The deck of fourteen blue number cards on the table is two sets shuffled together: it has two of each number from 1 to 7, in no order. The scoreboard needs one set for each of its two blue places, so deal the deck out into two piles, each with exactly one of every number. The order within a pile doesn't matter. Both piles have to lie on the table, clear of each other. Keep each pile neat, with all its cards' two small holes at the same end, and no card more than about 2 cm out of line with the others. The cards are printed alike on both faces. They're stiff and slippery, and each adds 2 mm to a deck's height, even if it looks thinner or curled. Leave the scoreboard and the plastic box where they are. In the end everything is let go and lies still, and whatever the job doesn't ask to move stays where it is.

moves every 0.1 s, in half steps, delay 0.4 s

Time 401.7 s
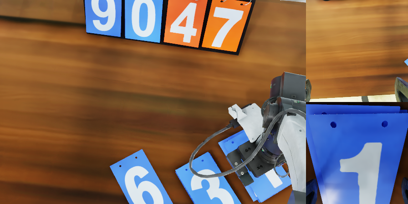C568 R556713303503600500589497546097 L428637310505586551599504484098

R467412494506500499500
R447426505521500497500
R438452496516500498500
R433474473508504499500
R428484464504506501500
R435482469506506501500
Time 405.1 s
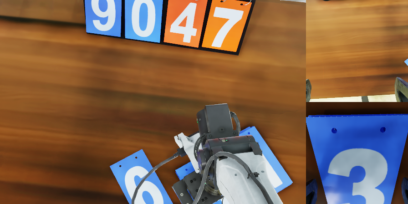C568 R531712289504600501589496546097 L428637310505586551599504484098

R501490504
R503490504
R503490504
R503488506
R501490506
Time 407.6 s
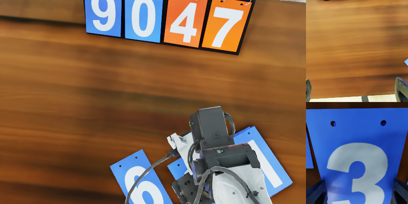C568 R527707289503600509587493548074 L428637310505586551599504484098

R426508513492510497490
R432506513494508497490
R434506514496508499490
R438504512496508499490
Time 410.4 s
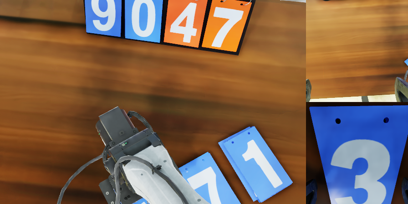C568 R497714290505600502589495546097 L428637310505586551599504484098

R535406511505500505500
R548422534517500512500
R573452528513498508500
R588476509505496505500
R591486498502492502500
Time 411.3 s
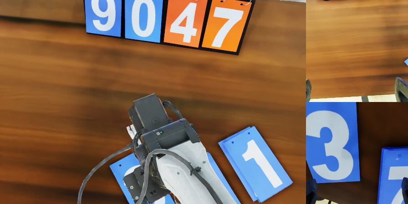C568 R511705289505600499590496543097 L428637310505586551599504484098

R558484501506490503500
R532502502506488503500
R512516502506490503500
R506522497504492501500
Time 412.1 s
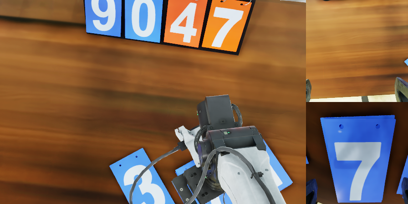C568 R530706289504600501589496545097 L428637310505586551599504484098

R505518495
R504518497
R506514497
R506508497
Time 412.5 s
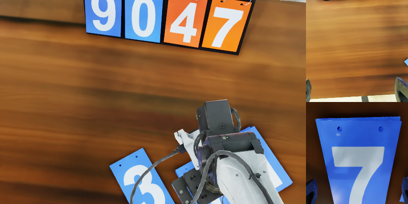C568 R530709289504600502589496545097 L428637310505586551599504484098

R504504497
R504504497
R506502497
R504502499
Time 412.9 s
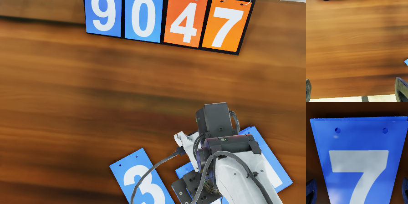C568 R530712289504600501589496545097 L428637310505586551599504484098

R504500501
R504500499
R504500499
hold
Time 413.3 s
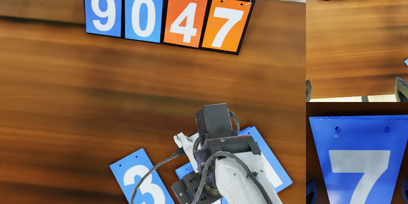C568 R530713289504600501589496546097 L428637310505586551599504484098

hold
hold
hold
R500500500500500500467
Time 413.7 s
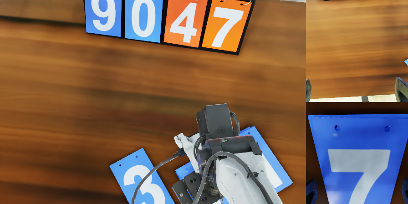C568 R531713289504600501588496546097 L428637310505586551599504484098

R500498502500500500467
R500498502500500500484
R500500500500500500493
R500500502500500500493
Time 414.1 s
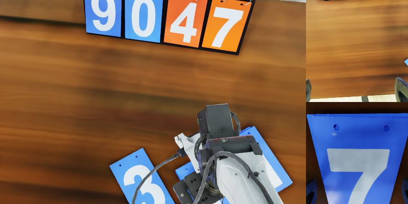C568 R531713289504600501588496547097 L428637310505586551599504484098

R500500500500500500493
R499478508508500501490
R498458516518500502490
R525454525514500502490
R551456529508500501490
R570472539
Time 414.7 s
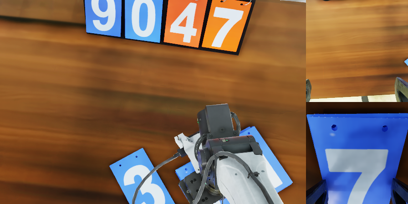C568 R531713289504600501588496547072 L428637310505586551599504484098

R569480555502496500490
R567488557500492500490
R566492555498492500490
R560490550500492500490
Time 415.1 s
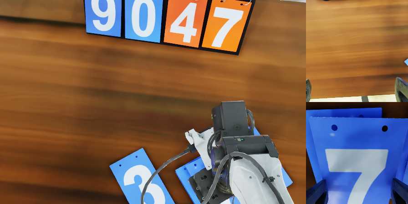C568 R537708290504600504590495544072 L428637310505586551599504484098

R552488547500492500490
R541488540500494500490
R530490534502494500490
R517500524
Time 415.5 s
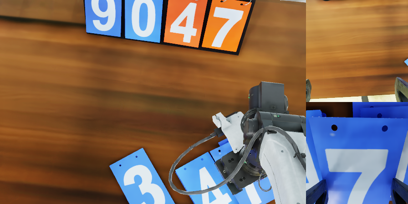C568 R549708297504600502590496544072 L428637310505586551599504484098

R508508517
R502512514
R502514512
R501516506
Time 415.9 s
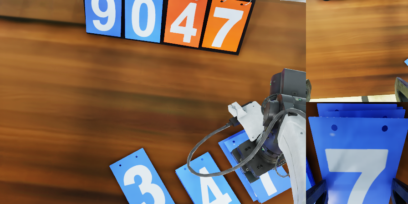C568 R555708302504600500589497545072 L428637310505586551599504484098

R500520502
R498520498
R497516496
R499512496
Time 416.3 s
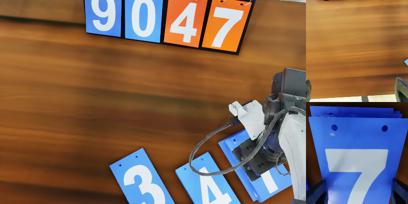C568 R556709303504600501588496546072 L428637310505586551599504484098

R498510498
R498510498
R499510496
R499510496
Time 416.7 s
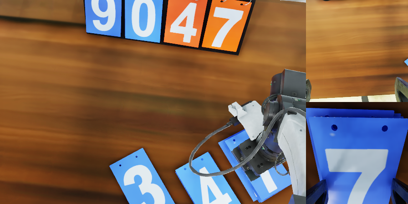C568 R556711304504600502588496546072 L428637310505586551599504484098

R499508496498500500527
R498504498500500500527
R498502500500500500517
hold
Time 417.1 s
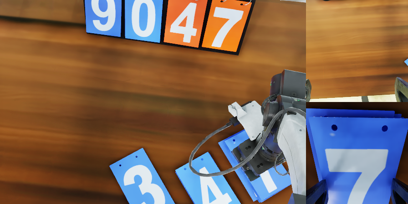C568 R556712304504600501588496547072 L428637310505586551599504484098

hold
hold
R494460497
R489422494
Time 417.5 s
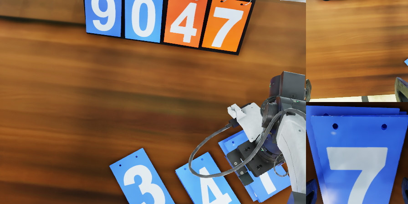C568 R556713303504600501588496547097 L428637310505586551599504484098

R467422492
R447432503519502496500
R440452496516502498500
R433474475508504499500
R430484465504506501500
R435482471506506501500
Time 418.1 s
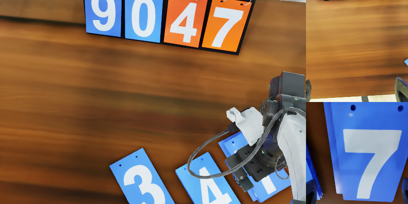C568 R553708299503600496588499547097 L428637310505586551599504484098

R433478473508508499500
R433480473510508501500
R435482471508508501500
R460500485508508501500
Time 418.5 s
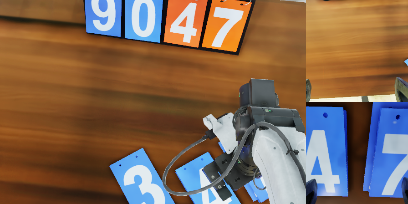C568 R542705294504600497587498549097 L428637310505586551599504484098

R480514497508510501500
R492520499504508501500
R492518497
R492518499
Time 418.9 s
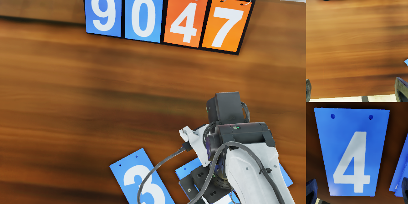C568 R533705289504600498587498550097 L428637310505586551599504484098

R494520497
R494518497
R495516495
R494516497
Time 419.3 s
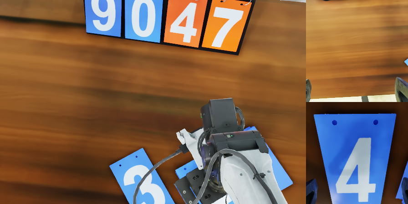C568 R531708289504600501588496547097 L428637310505586551599504484098

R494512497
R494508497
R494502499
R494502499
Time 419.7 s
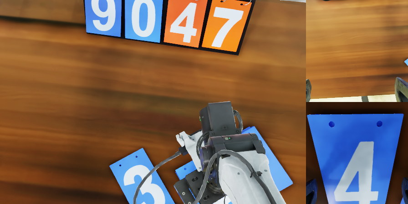C568 R531712289504600501588496547097 L428637310505586551599504484098

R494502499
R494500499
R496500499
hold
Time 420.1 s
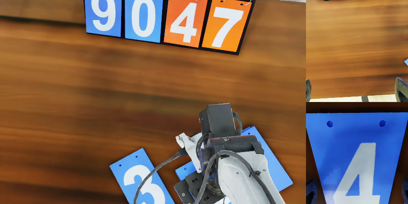C568 R531713289504600501588496547097 L428637310505586551599504484098

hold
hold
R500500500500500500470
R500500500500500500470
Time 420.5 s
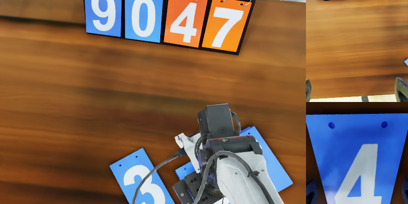C568 R531713289504600501589496546097 L428637310505586551599504484098

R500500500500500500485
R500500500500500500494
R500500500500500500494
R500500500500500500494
